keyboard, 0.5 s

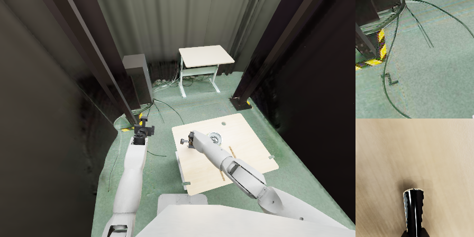R 133 983 377, 2 100 -1, 12 1 99, 8. L -234 725 432, -9 61 79, 99 15 0, 90. Base. Camera 999, 0 82 57, 100 -1 0

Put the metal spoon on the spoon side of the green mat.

R> a1 f3 w9 i1 z20 L> x1
